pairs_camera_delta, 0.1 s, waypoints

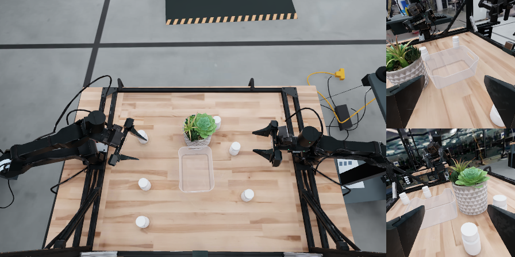R 245 52 935, -99 -5 14, 13 -78 61, 80. L -202 78 907, 91 37 19, -31 91 -27, 74. Camera 1045, -1 -42 -91

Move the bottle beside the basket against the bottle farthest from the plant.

R: position x=+0 y=+0 z=+0 | L: position x=+0 y=+16 z=+0 rotation rx=+7.8 ry=-2.9 rz=+8.1 grip=-12
